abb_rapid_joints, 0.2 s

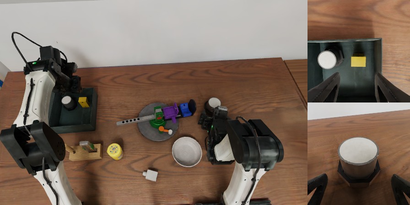R joints -2 119 24 74 13 5, 406 -306 43, 89 -27 -36, -29 -96 1, 87. L joints 9 130 123 -65 3 10, 510 320 155, 32 -1 -95, -3 -100 0, 49. Camera 55 -3 819, 48 -3 -88, -6 -100 -1
T_ROB_R: MoveAbsJ [-2.3,119.1,24.0,73.8,13.4,5.0], vmax, fine, tool0;
T_ROB_R: g_MoveTo 87.1;
T_ROB_L: MoveAbsJ [9.2,129.5,123.2,-65.2,3.4,10.0], vmax, fine, tool0;
T_ROB_L: g_MoveTo 48.8;

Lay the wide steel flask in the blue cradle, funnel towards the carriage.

T_ROB_R: MoveAbsJ [-2.5,120.8,28.9,71.1,13.8,5.1], vmax, fine, tool0;
T_ROB_R: g_MoveTo 81.8;
T_ROB_L: g_MoveTo 48.5;
